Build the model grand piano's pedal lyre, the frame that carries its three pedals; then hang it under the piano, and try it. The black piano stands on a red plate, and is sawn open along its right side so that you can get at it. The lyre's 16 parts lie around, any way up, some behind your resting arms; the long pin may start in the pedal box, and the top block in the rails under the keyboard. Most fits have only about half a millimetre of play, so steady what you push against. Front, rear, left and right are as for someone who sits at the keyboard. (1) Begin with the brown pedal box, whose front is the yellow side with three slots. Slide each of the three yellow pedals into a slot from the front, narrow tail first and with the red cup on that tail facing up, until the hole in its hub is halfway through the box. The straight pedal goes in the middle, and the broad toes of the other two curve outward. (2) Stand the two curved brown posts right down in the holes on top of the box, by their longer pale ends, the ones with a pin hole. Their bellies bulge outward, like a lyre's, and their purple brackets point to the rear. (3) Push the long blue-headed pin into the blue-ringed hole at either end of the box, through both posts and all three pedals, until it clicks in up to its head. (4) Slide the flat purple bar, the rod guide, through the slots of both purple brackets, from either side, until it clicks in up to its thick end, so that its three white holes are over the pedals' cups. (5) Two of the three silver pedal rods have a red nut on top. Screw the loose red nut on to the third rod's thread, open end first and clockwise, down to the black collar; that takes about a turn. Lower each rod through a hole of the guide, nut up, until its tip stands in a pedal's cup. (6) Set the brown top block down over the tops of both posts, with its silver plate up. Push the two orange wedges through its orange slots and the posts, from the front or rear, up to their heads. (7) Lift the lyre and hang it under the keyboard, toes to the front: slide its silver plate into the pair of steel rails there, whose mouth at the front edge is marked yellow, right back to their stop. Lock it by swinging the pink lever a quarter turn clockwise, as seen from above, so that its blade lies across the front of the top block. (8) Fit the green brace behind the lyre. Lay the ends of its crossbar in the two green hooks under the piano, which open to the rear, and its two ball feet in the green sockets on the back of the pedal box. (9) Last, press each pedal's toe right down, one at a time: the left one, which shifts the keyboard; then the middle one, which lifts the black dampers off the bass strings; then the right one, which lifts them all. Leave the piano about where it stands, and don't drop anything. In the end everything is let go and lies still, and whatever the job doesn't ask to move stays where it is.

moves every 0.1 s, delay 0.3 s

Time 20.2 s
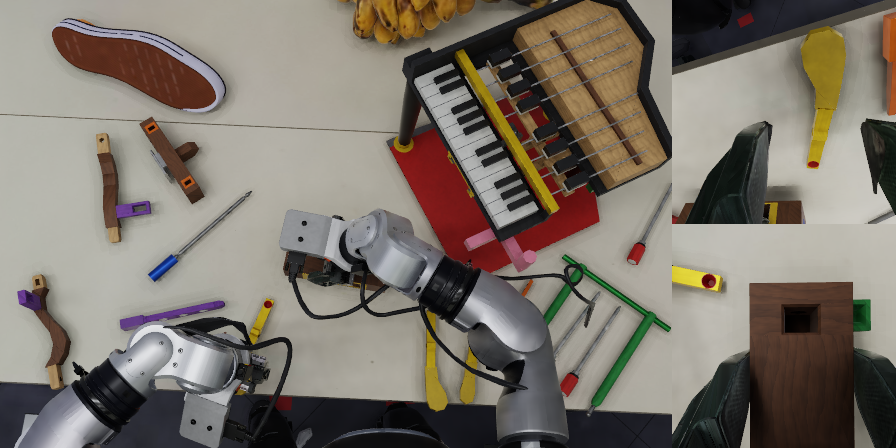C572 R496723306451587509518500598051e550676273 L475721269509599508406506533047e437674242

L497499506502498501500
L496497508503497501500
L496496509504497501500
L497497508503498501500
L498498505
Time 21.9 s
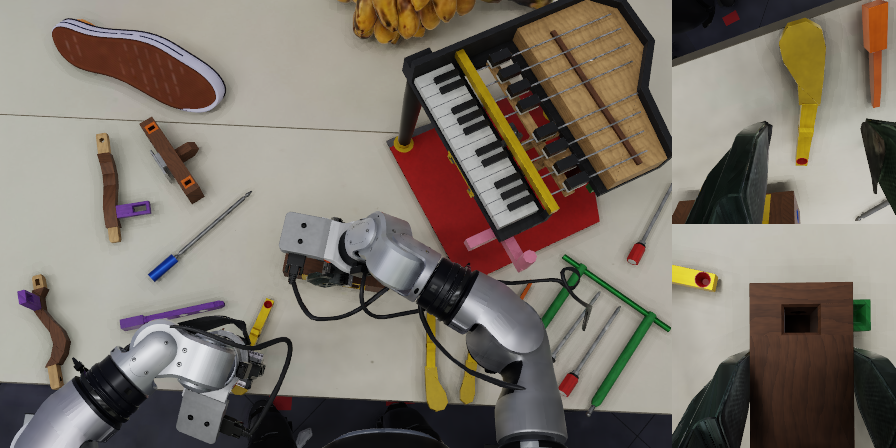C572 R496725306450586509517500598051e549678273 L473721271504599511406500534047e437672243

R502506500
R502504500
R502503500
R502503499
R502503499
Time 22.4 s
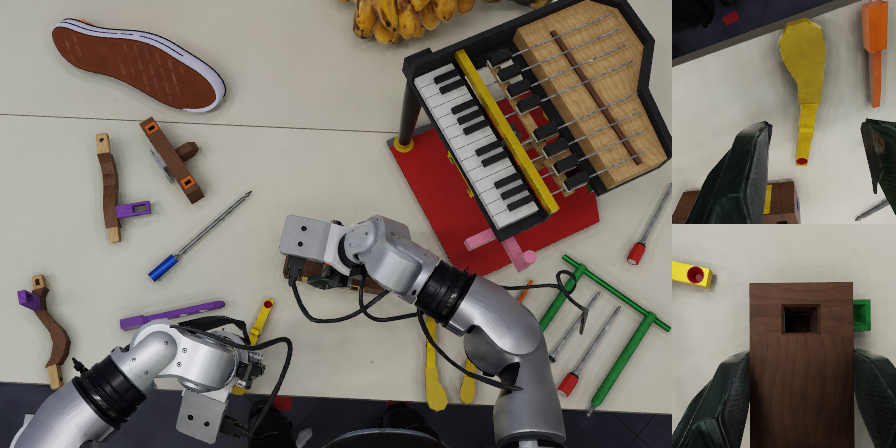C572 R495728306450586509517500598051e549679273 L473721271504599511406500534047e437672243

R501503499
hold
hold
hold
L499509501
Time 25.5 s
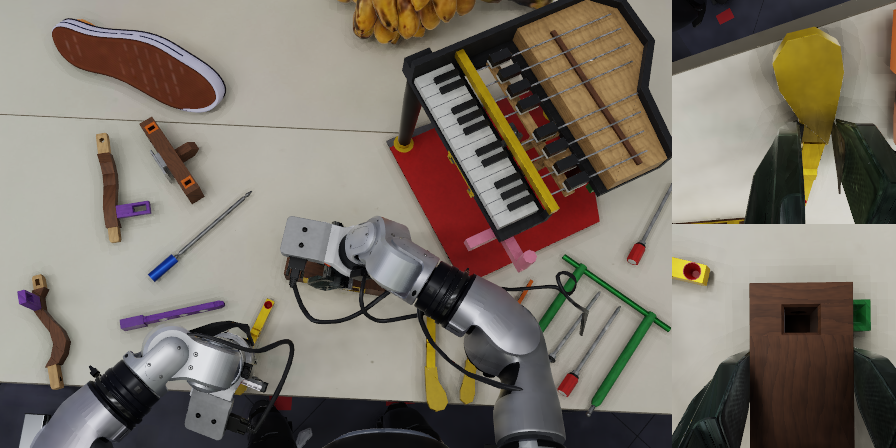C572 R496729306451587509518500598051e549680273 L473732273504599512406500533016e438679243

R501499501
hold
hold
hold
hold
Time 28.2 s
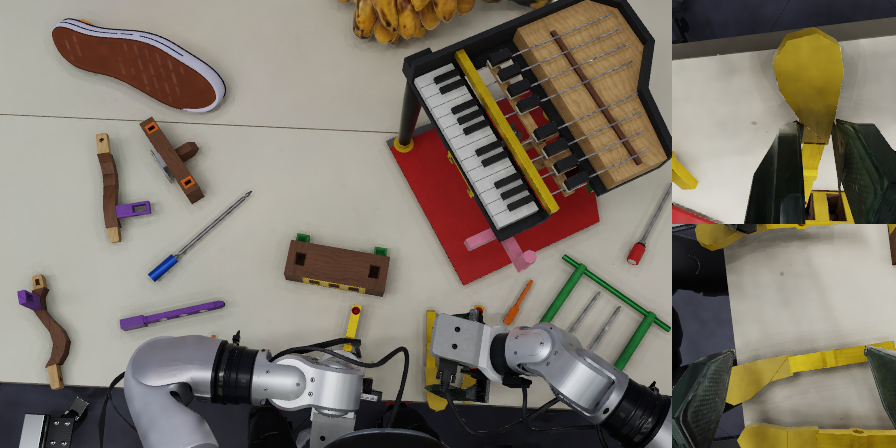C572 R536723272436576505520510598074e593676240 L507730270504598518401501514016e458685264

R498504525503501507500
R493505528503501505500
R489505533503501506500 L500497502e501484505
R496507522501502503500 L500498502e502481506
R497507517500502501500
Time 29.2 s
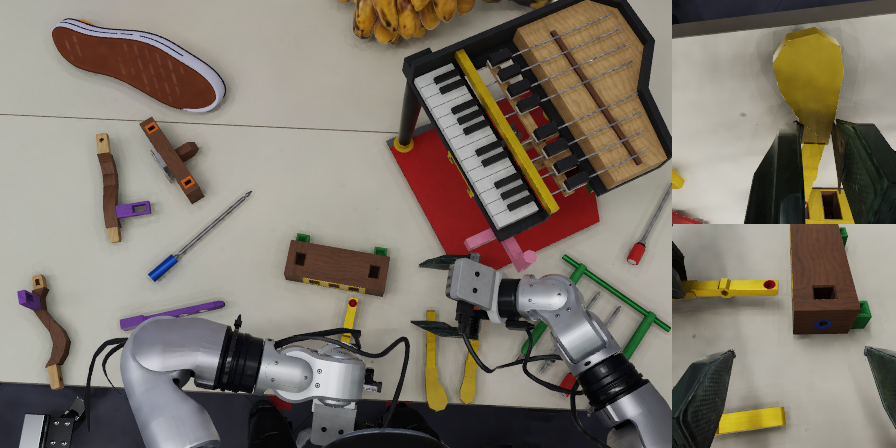C572 R530721295415551515518501598074e587688245 L506730272502598518401499513016e460676268

R498503507 L499502498
R498502506
R497502506500500501500
R497502506 Le503489503
R498502504 Le503489503
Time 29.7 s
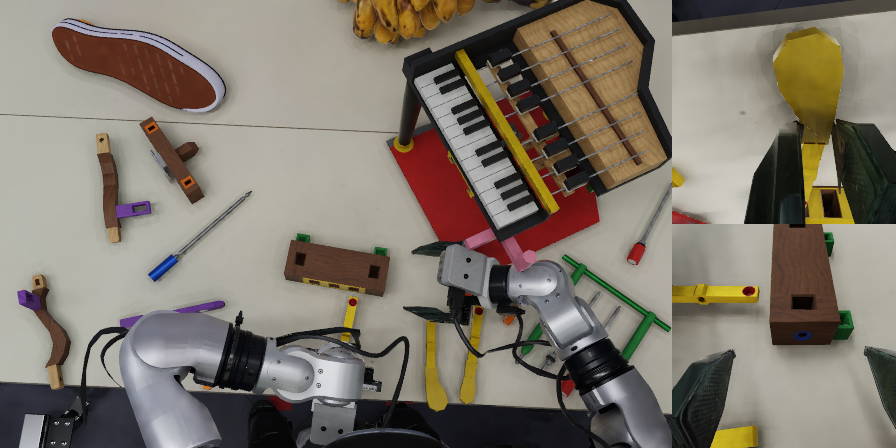C572 R528722299415550516518499598074e584690249 L506730272502598518401499513016e461672269

R500501502
hold
hold
hold
hold
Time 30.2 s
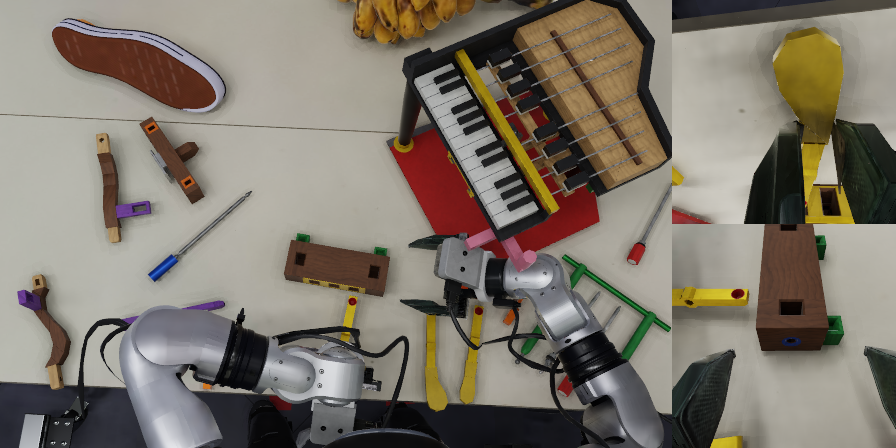C572 R527722301415550516518499598074e583691250 L506730272502598518401499513016e461670269

hold
hold
R492504500
R486508500
R485510501
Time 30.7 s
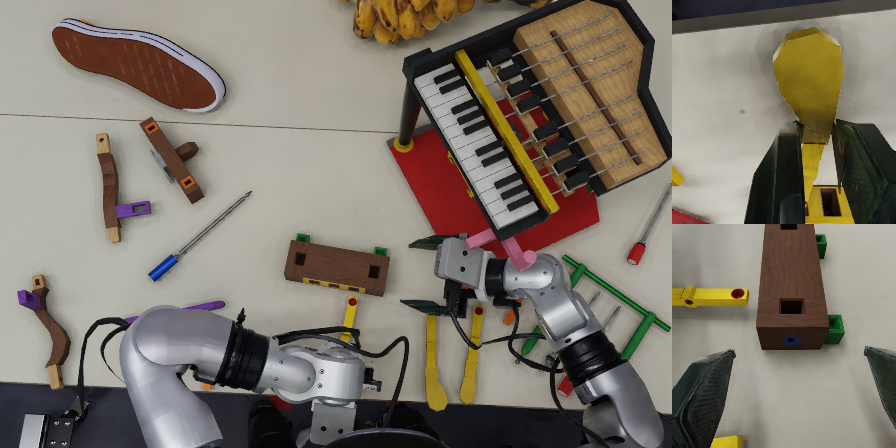C572 R528722301415550516518499598074e582691251 L506730272502598518401499513016e461670269

R491509502
R493507502
R494506502
R494506502
R495506502
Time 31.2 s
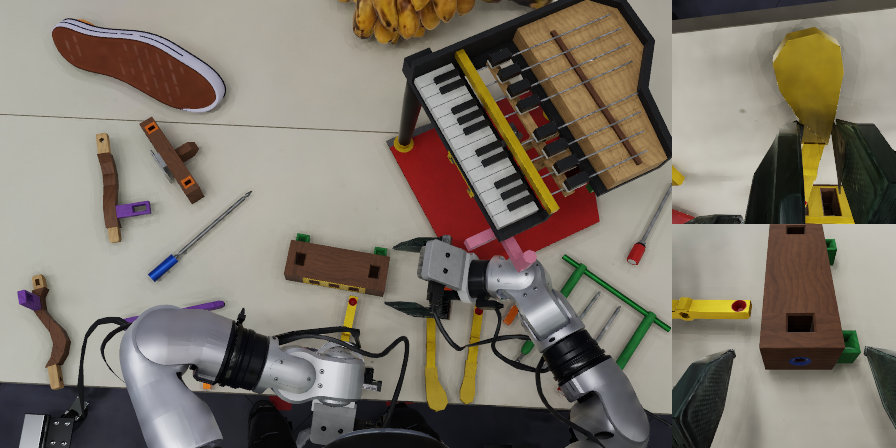C572 R522725301414549515517500599074e580693252 L506730272502598518401499513016e461670269

R494506502
R495505502
R497504501
R499502501
R500501500500500499460
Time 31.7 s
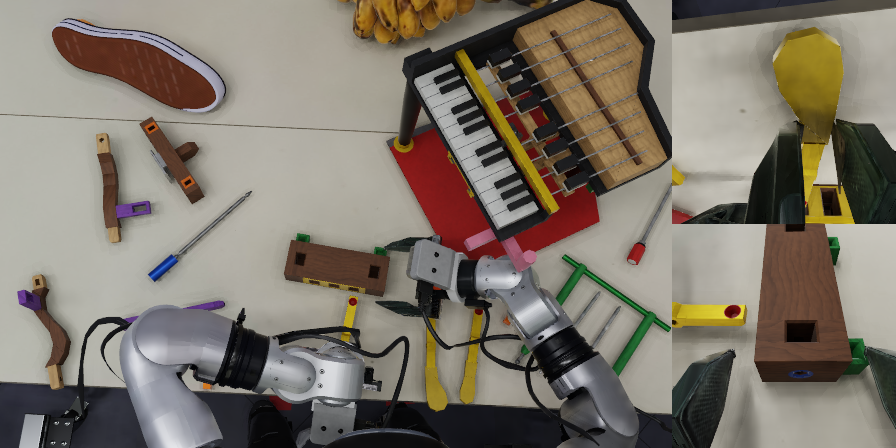C572 R519727301414549515517500599074e578694253 L506730272502598518401499513016e461670269

R500501500500500499460
R500501500500500499460
R500501500500500500460
R500501500500500500460
R500500500500500500460
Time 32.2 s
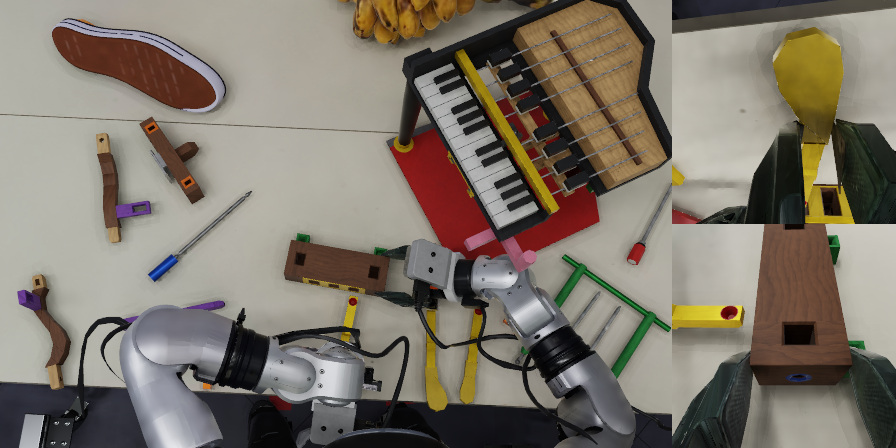C572 R519728301414550515517500598050e577694253 L506730272502598518401499513016e461670269

R500501500
R500502500
hold
hold
hold
hold
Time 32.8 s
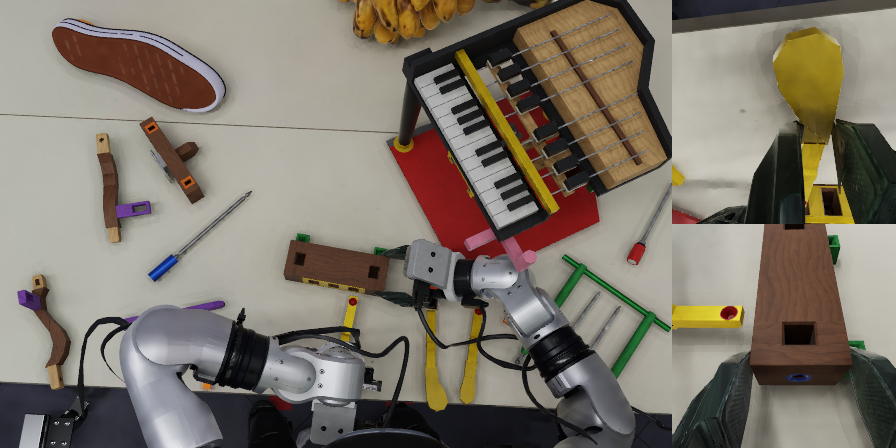C572 R519728301414549515517500598050e577694253 L506730272502598518401499513016e461670269

L501500504500499500490
L501499508499497499490
L501499509
L501499508
L501499508
L501499508
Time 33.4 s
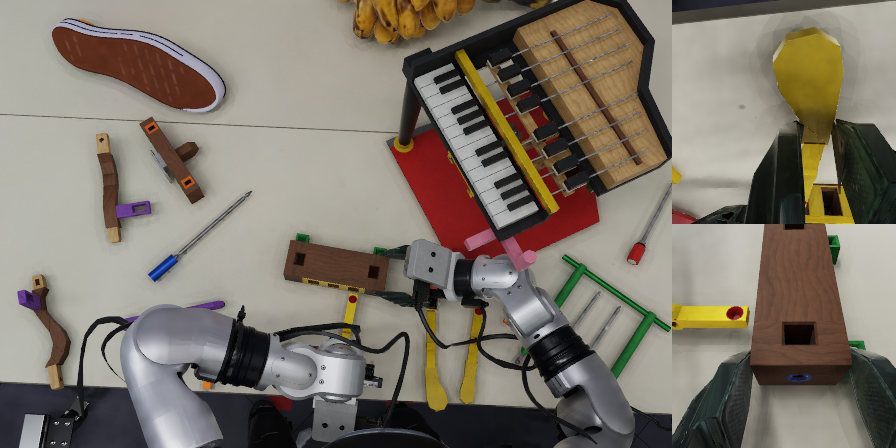C572 R519728301414549515517500599050e577694253 L506730273502598518401500512016e462670269

L503499515
L504499521
L505499525
L505499526
L504498525
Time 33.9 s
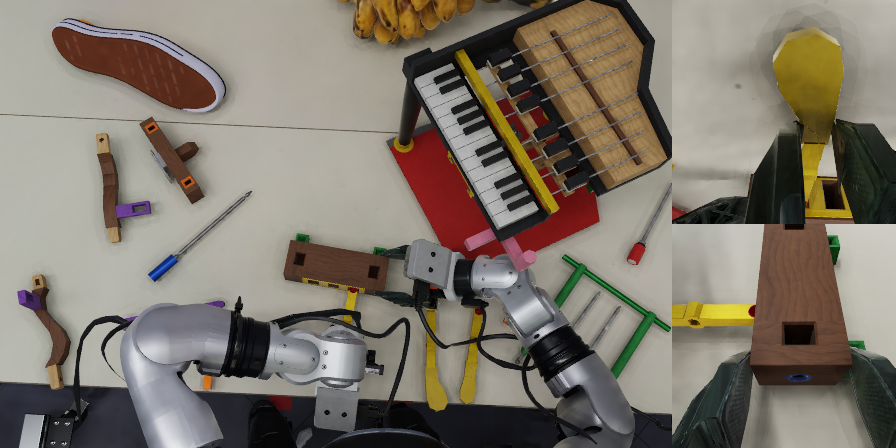C572 R519728301414549515517500599050e577695253 L507730277502598517401500511016e462669270

L504498523
L503498519
L503498515
L503497513
L502497509
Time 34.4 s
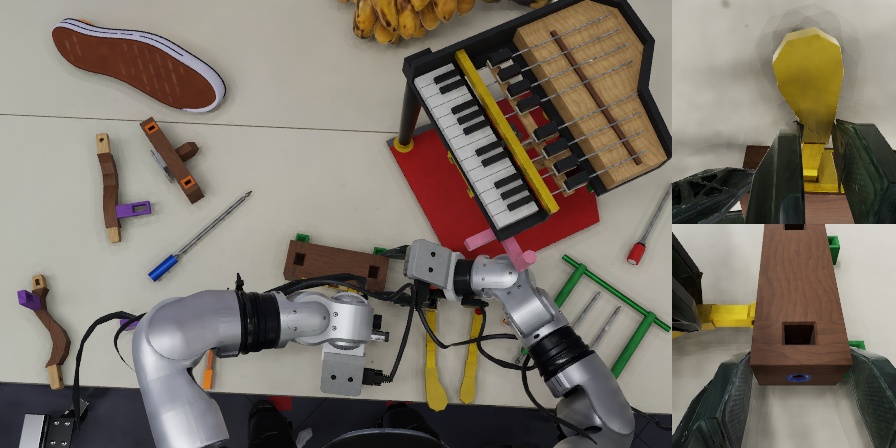C572 R518728301414549515517500599050e577695253 L509730288501599517401499511016e465667271

L502497509
L502497510
L502497509
L502499508
L502502506
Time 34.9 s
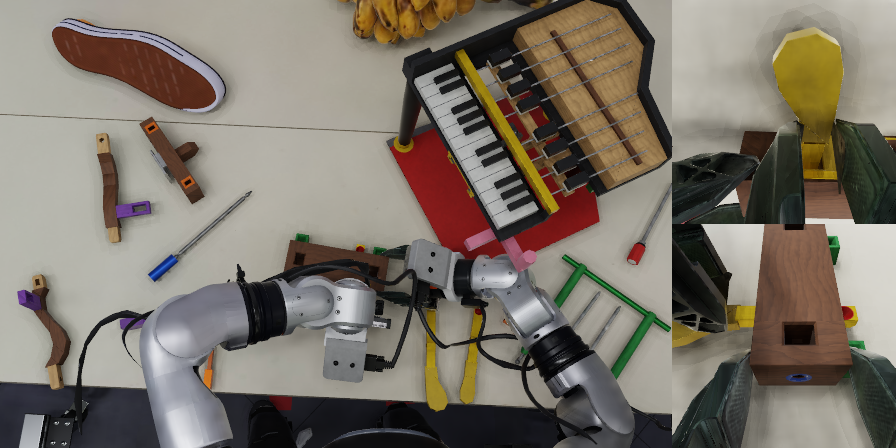C572 R518728301414549515517500599050e577695253 L509730291501599517401499511016e467667271

L501501504
L501501503
L501501502
L501500502
L501500502
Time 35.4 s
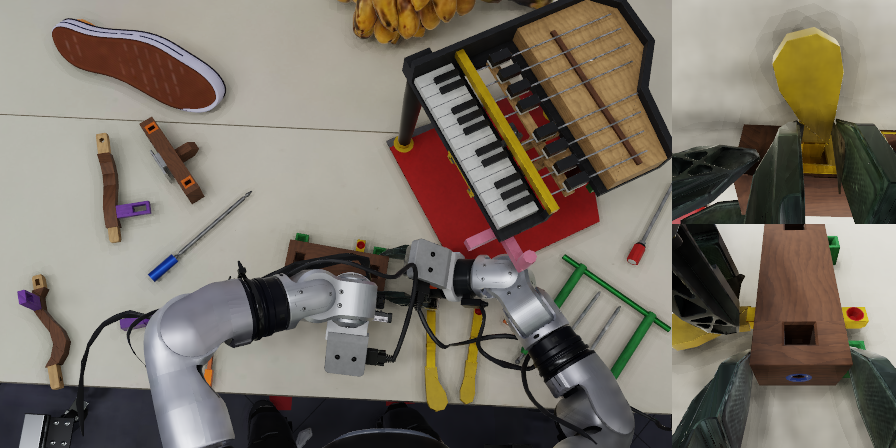C572 R518728302414549515517500598050e577695253 L510730292501599517401500511016e468667272

L501500502
L501500502
hold
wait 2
R500500499500500500516 L500500500500500500514
R500500499500500500516 L500500500500500500506
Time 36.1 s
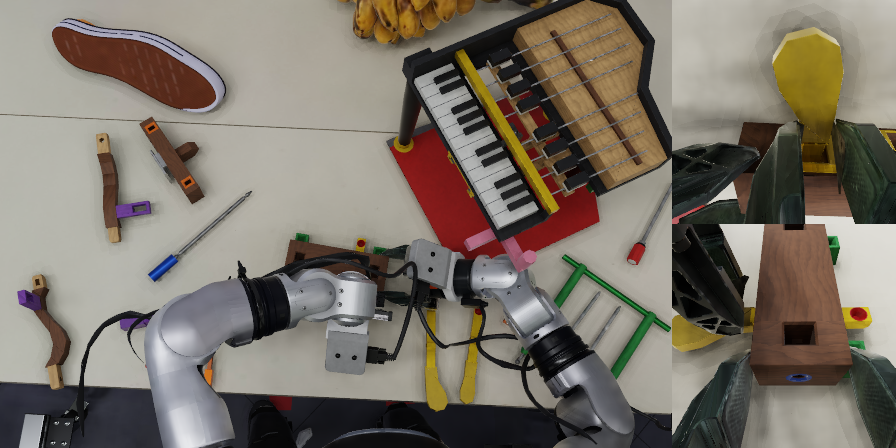C572 R518728302414549515517500598050e577695253 L510730293502598517401500510016e468668272

R500500499500500500513
R500497500
R500497500
R500498500
hold
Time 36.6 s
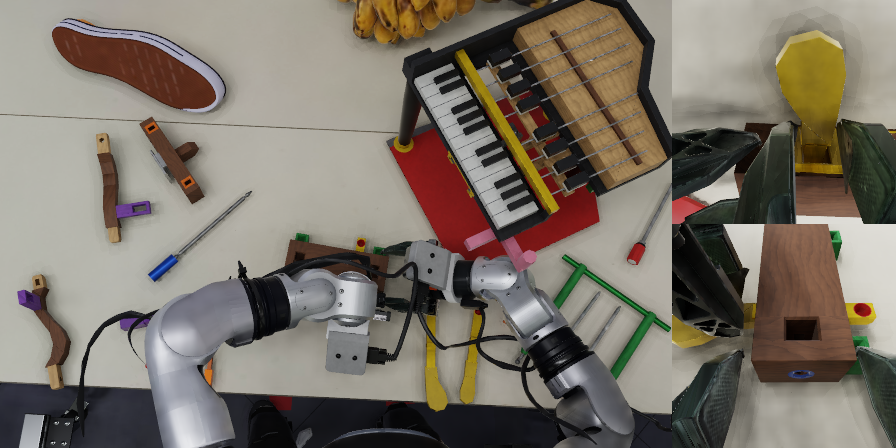C572 R519728301415550515518500598064e577695253 L510730293502599517401500511022e468667272

R500498501
hold
R508492500 L499490499
R517486499 L499479497
R521483496 L500472495
R519481496 L501472494
R515488483501497502500 L498478495499499495500
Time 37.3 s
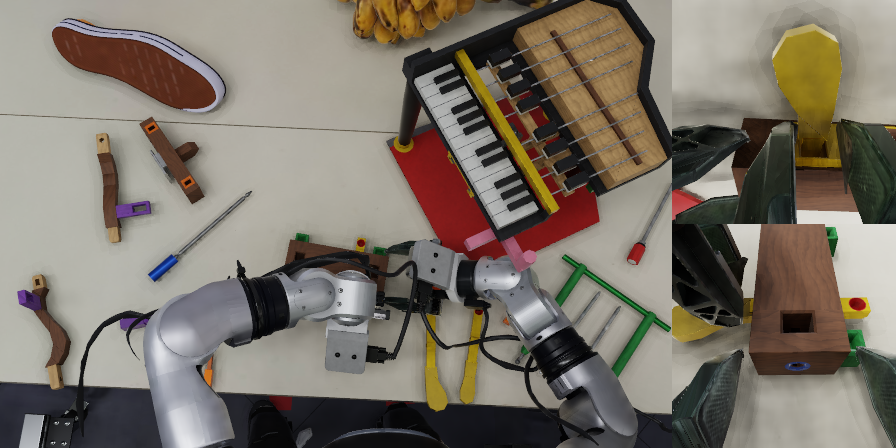C572 R521728301416551516519500598065e578694252 L510729293502598518401500510022e467667272

R512493471502496501500 L494482496499497490500
R509496462503496501500 L492485498500496487500
R502494476504497501500 L498491497499498490500
R503493477506492498481 L497489496500498488500
R509495473508488494481 L493485497500496484500
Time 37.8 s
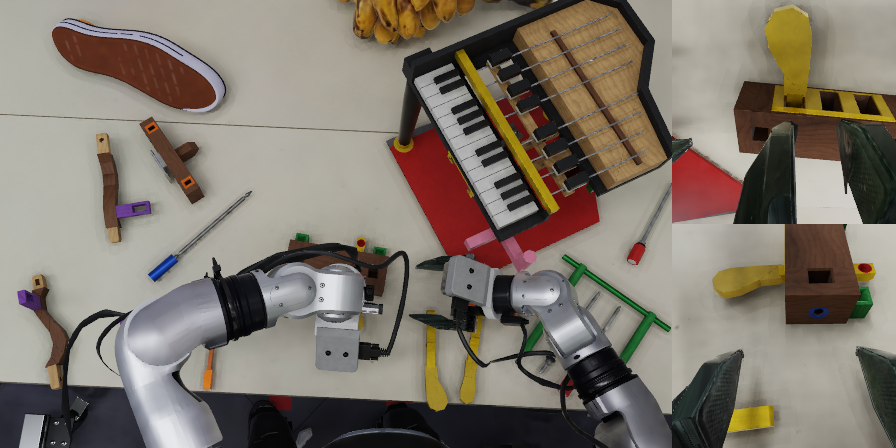C572 R532726291416553514517501599065e587689244 L506718293509598519400508506022e461661268

R510498475507490494489 L493487497500497487500
R506497480507488493500 L496485496500498485500
R506496483509486491500 L492481497500496482500
R509498482509483488500 L486476497500493479500
R508499483509482488500 L488474496501495478500
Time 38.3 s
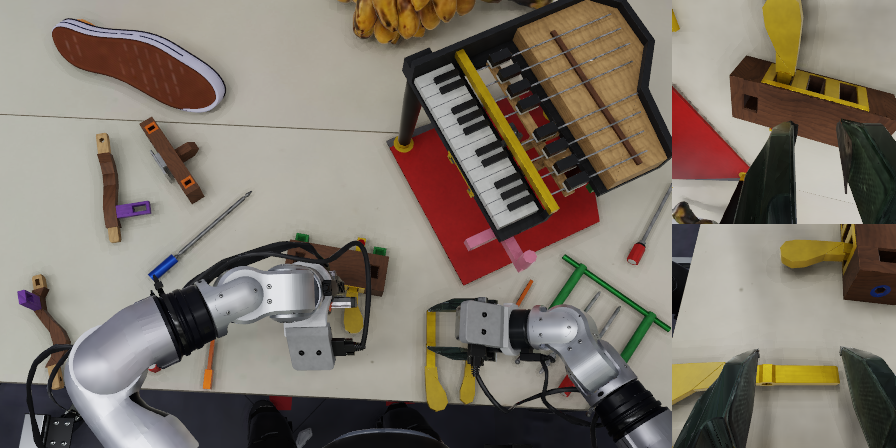C572 R535725282419558509506493600046e592685237 L503713293524595521403524501022e451660262

R507499487509483489500 L488469495501496479500
R506500489508485490500 L488468495500497481500
R504500492506489492500 L490472496500497485500
R505500492506488491500 L496484497499499491500
R506500491508485489500 L501493497499500495500
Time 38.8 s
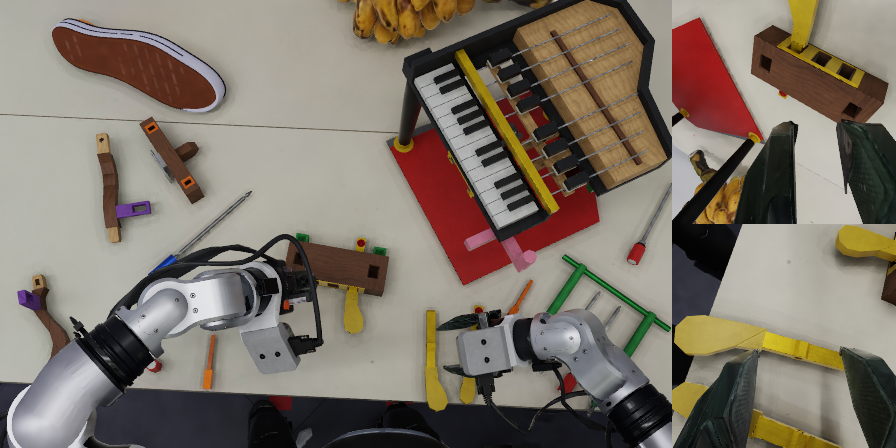C572 R539724275430572498478481596046e594679236 L494701292549583527415553491022e441657250

R507500491509483487500 L503498499499500497500
R507500492509483487500 L502498499
R507500493508483487500
R507501493508483487500
R507501493508483486500
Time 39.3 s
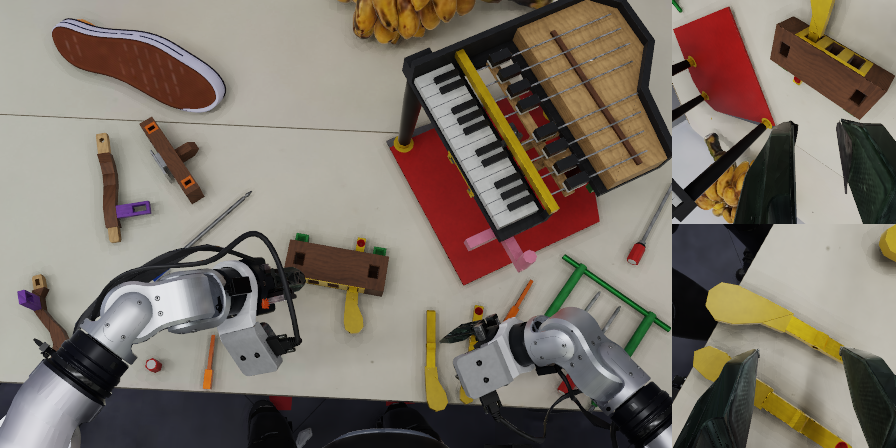C572 R542723272444583494455476586046e594676237 L493697292554579527419558491022e439656245

R507501493508484486500
R507501495508484486500
R507501495508484486500
R507501496508484486500
R506501495508483487500
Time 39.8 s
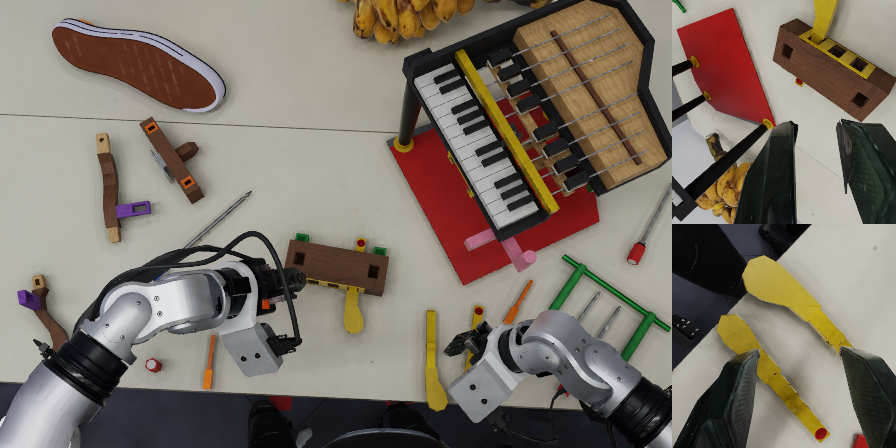C572 R544723269461592493433477570046e594674239 L493697292555579527420559490022e439656245

R506501496508483487500
R506501496508483487500
R506501497508483486500
R506501497508484486500e497494509
R506501498508484486500e497493510
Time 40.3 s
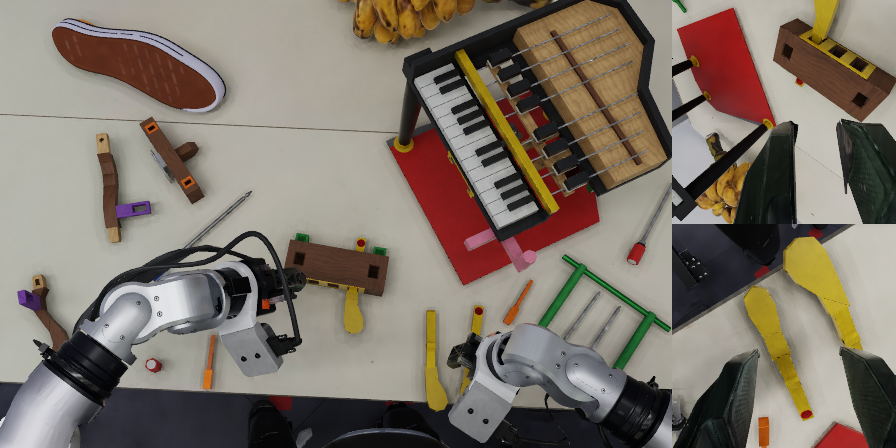C572 R547722268483599500412485546046e593673242 L493697291555579527420560490022e439656245

R507502497507484486500
R505504496503490491500
R503502498502495496500
R502502499
R501502499
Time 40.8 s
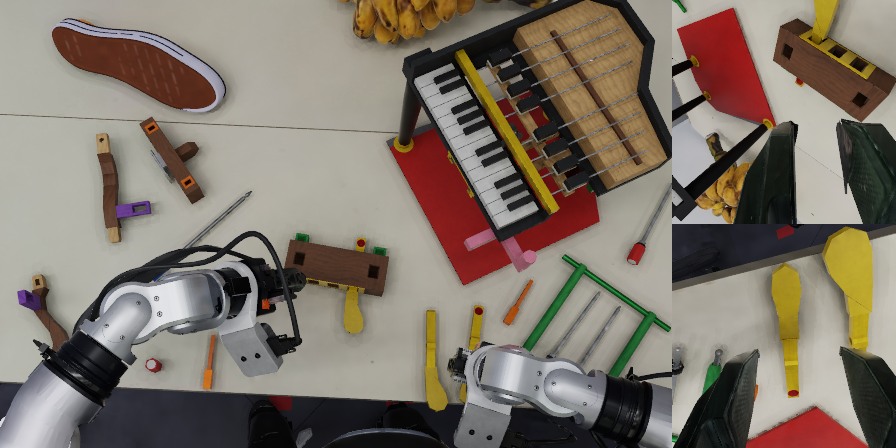C572 R549722268501599510403498523046e592672245 L493697291555579527420560490022e439656245

R501502499
R501502499
hold
hold
hold
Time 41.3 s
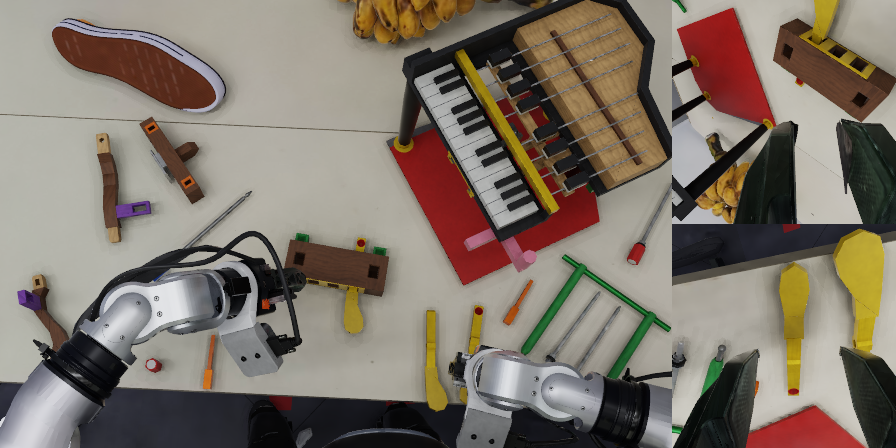C572 R549722267502599511402499522046e592672246 L493697291555579527420560490022e439656245

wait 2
R500509501
R500516501
R501519502
R501516503501499499500
R501509503
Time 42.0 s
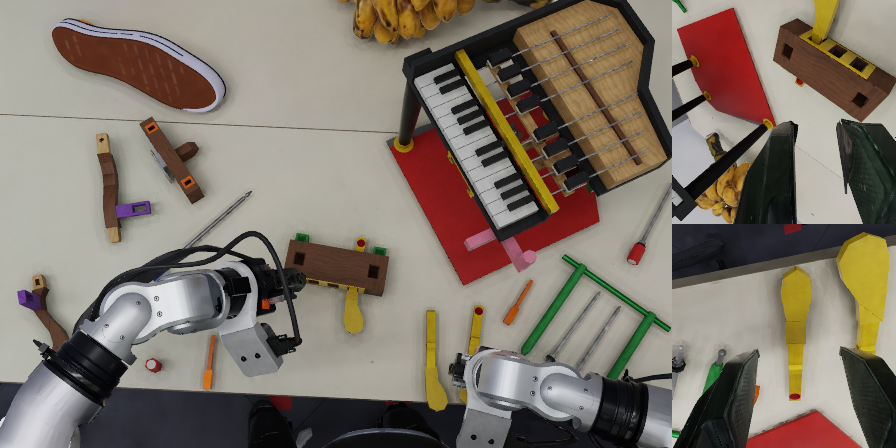C572 R549725267502599510402500522046e592673246 L493697291555579527420560490022e439656245

R500507502e499496503
R500507501e499495503
R501509500
R501510499
R500509501
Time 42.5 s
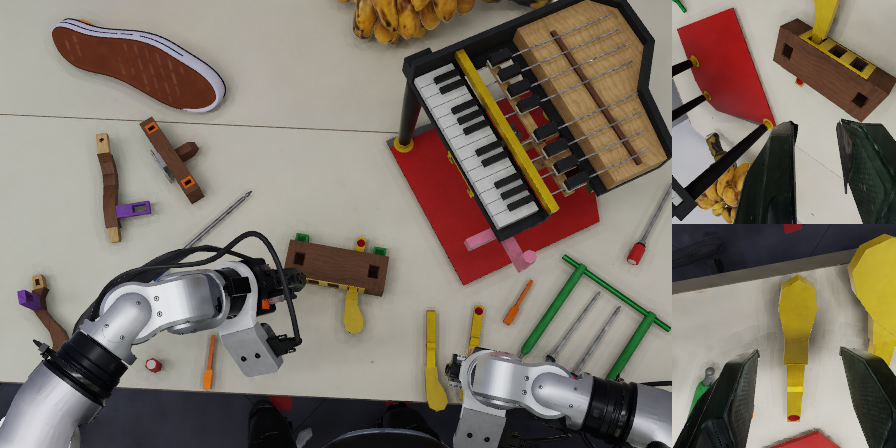C572 R549729268502599511402500520046e591676246 L493697291555579527420560490022e439656245

R500507501
R500504501
hold
R499500500501500500460
R499500500501500501460
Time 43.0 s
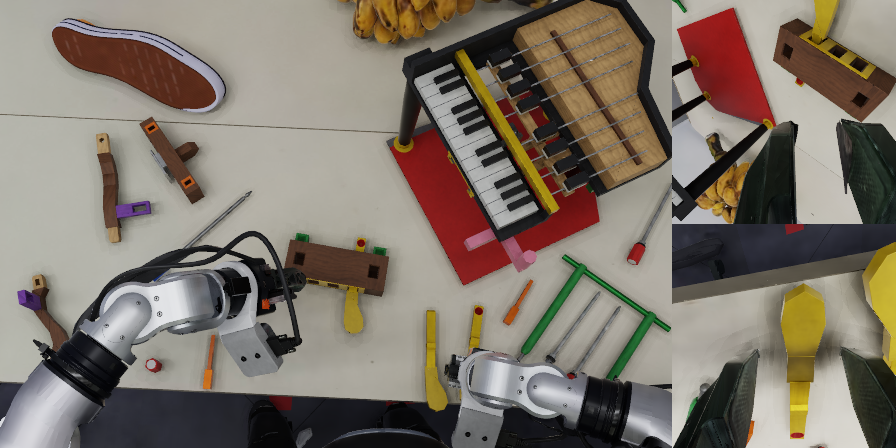C572 R550733268503599511402500521046e591676246 L493697291555579527420560490022e439656245

R499500500500499501469
R499499500500499500487
R499499500500500500487
R500499500500501500487
hold
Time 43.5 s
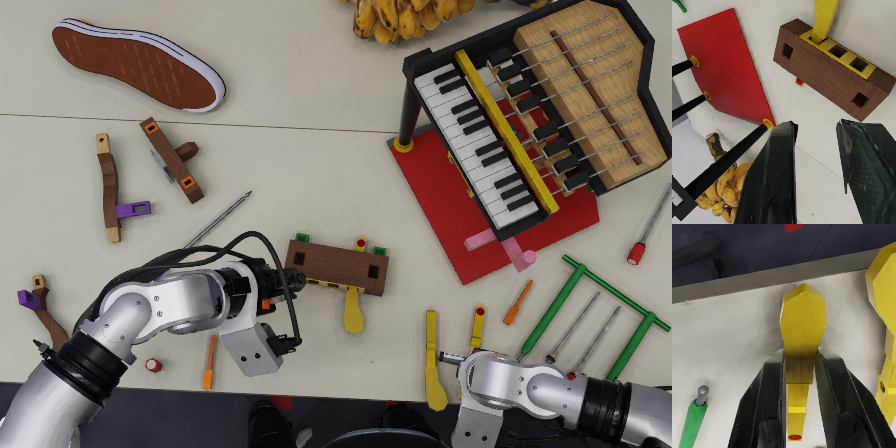C572 R550733268502599511402500520015e591676246 L493697291555579527420560490022e439656245

hold
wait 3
R500485500 L492504510495494499500
R500470500 L483508521491488497500
R485472504499501503490 L482510520488486497540
R470484507497501506490 L487510514489488497540
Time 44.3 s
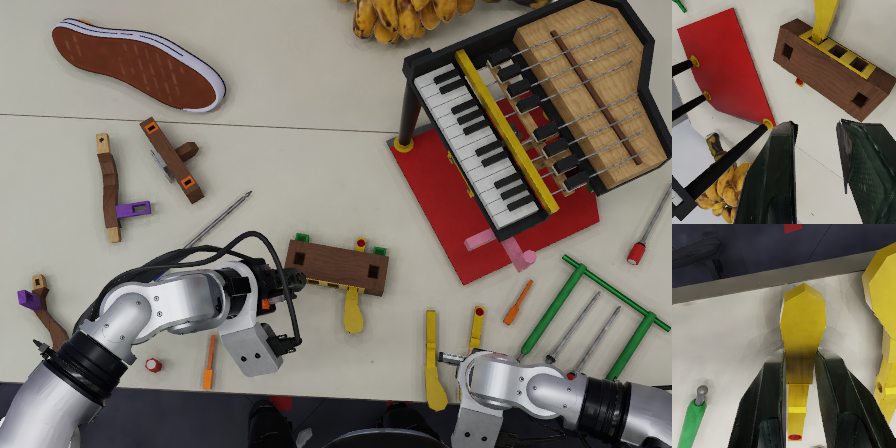C572 R550733268502599511402500521015e590676247 L493697292555579527421560489022e439656246

R461492511497502508490 L493508509490489497538
R478495510498504504490e487499520 L495506506493493498519
R479491509499504502490e485492521 L496506505493492499507
R476488506497503502490 L497507505492492499500
R466486504496502503490 L497508506491490499500
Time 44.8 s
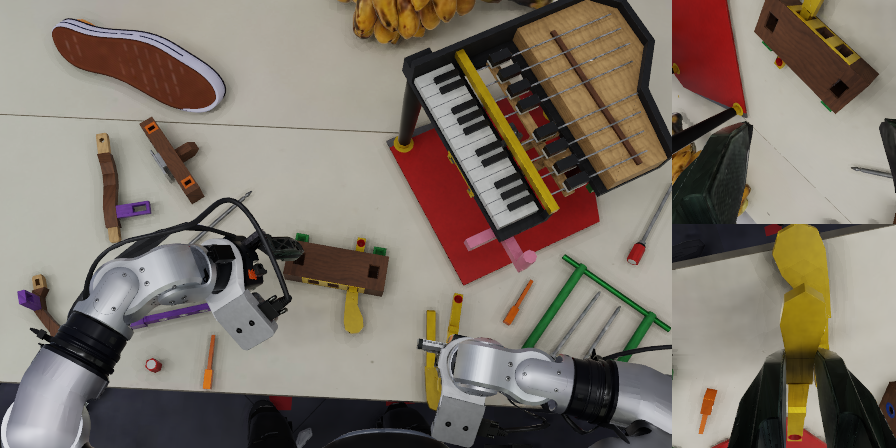C572 R539724271495599510402493520015e586676254 L488700299554580525427560467069e440658249

R479490504497502501490 L497506505493493499500
R479487504e479487519 L497506504493493499500
R475483504e474481521 L497507504492492499500
R466480502 L498508505490491499500
R478489500498502500490 L498505503493493500500
